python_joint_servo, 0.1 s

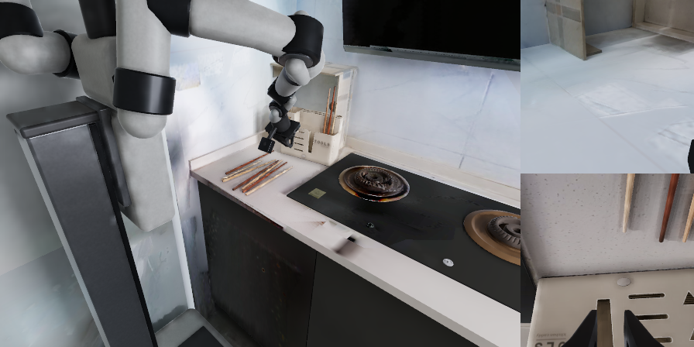R joints -73 29 -90 -89 -58 -13 -44, 497 -43 119, 48 3 -88, -6 100 1, 14. L joints -162 47 -126 -112 59 24 -20, 401 156 502, 79 2 -61, -61 1 -79, 89. Camera -265 -654 557, 62 61 -49, 70 -72 -1
right.servo_j([-1.281, 0.512, -1.570, -1.551, -1.020, -0.228, -0.765])
right.gripper.move(0.014)
left.servo_j([-2.819, 0.816, -2.202, -1.958, 1.036, 0.420, -0.356])
left.gripper.move(0.089)

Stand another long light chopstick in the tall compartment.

right.servo_j([-1.198, 0.349, -1.476, -1.286, -0.901, -0.496, -0.807])
